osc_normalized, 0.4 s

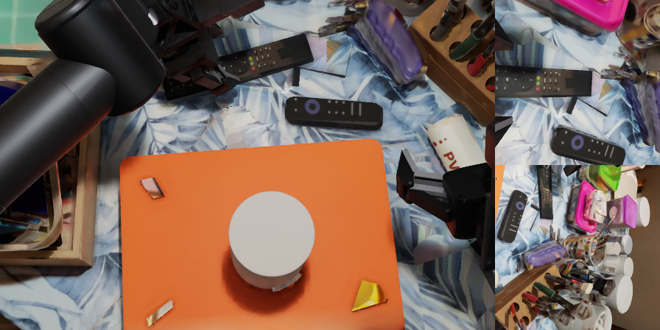R 355 -233 222, 79 11 -60, 15 -99 2, 107. L 531 17 67, 13 -43 -89, -96 -27 -2, 67. Camera 140 1 998, 25 -1 -97, -5 -100 0

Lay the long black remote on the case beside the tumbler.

[0.000, 0.000, 0.000, 0.000, 0.000, 0.000, -1.00, 0.009, -0.019, -0.057, 0.018, 0.033, -0.046, -0.25]
